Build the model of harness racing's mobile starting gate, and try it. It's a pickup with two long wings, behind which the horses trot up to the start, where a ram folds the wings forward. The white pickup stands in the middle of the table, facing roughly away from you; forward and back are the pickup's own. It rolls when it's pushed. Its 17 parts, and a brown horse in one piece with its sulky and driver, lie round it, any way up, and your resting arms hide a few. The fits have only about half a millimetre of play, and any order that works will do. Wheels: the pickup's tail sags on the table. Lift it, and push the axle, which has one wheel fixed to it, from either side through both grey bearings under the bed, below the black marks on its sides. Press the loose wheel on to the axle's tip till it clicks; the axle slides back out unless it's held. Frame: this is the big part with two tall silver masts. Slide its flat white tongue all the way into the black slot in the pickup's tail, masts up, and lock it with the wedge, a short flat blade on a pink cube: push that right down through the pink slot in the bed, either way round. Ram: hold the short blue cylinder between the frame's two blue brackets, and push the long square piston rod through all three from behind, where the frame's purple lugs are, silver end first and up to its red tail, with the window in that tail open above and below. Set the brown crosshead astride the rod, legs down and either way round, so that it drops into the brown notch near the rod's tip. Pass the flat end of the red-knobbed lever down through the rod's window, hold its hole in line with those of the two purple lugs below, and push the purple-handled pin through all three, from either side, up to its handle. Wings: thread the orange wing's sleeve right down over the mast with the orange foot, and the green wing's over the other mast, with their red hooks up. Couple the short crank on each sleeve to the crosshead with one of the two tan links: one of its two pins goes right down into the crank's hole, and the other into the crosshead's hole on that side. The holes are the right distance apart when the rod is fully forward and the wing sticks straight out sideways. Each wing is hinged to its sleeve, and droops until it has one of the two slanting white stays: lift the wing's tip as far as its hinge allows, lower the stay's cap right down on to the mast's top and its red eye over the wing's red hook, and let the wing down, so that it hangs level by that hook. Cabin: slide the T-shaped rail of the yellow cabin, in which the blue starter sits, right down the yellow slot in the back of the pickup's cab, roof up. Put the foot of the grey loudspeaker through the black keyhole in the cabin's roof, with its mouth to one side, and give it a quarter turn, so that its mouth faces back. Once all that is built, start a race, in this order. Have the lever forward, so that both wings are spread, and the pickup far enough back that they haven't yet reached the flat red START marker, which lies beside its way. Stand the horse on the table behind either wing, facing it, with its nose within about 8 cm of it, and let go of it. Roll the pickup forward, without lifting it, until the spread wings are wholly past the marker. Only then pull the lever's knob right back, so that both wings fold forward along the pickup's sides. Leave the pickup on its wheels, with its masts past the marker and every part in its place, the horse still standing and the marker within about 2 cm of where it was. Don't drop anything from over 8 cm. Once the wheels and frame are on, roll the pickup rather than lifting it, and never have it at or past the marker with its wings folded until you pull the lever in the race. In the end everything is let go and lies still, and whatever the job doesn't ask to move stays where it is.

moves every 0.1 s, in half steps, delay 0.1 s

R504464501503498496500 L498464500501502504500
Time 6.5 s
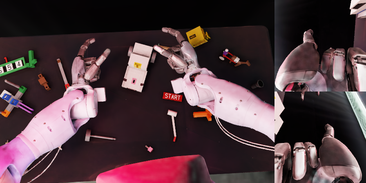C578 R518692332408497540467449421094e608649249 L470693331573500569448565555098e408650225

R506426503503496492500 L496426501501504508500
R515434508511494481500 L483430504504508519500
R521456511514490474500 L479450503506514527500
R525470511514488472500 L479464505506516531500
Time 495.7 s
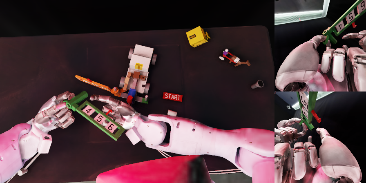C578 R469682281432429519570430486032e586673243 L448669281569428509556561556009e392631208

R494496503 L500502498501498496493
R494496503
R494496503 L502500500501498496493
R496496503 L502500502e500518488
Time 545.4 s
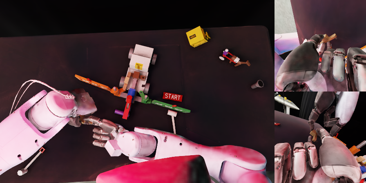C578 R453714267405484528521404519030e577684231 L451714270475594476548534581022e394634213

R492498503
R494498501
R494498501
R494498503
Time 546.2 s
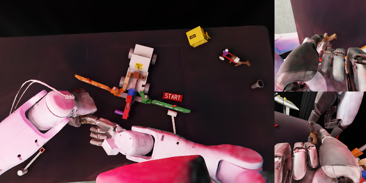C578 R451714268405483528522404519027e574684231 L451714270475594476548534581022e394634213

R496498499500500500475
R500500500500500500475
R500502500500500500488
R500502500500500500488
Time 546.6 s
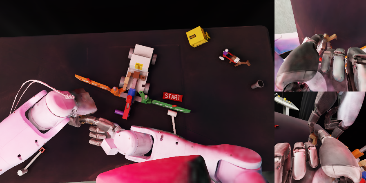C578 R450714269406483528523404518013e574684231 L451714270475594475548534581022e394634213

R500500500500500498489
hold
hold
hold
hold
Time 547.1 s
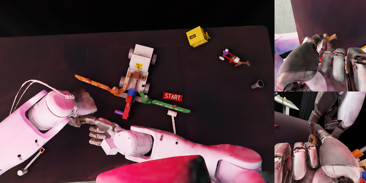C578 R450714269405484528522404518013e574684231 L451714270475594475548534581022e394634213

L498500500500502500514
L498500500500502500514
L500500500500500500513
R500500500500500502492
R500500500500500502492
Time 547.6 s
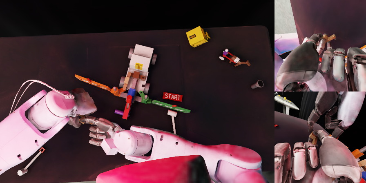C578 R450714268405484528522404518010e574684231 L451714270474594476548534581031e394633213

R500500500500500500492
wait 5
L501488504
L505478507502498498500
L505472507
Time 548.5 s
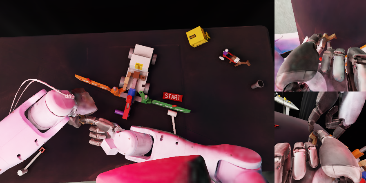C578 R450714268405484528522404518010e574684231 L451713270475594476549534580031e394633213

L503472506502498498500
L505474509503498496500
L505474509
L503478506500498498500
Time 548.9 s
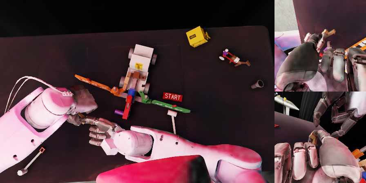C578 R450714268405484528522404518010e574684231 L453707271477595477548532582031e393632212

R518472504504502503492 L505456509508492485500
R535442507505504505492 L507434511514484474500e480470457
R549442513507508507492 L504434513516482472500e480472453
R554448517509510507492 L504440513518482472500
